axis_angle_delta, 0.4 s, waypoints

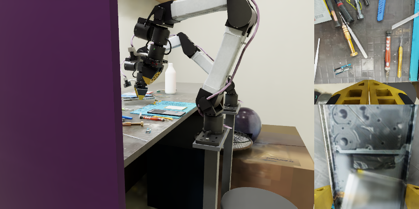R 483 -145 39, 9 9 -99, 60 -80 -2, 76. L 247 205 166, 30 0 -95, 0 -100 0, 0. Camera -134 961 250, 41 -89 -20, -91 -42 -1

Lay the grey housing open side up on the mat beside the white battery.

right position: 0.5 0.1 2.0; rotation: 0.20 -0.98 0.00 2.0; gripper: 6.5
left position: 0.0 0.0 0.0
